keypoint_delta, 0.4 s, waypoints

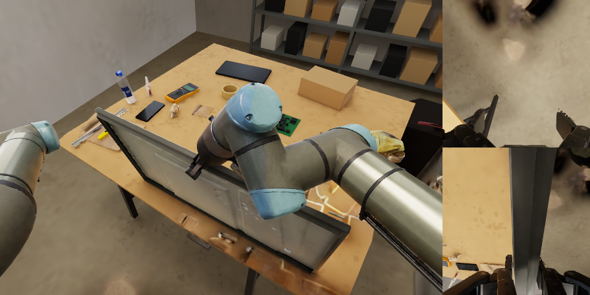R -58 498 449, -36 84 40, -54 17 -83, 29. L -615 671 523, -8 98 18, -92 0 -39, 88. Camera 882, 0 70 71, 100 0 0

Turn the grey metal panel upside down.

R573506581439483479444461486 L500500500504501502496501499
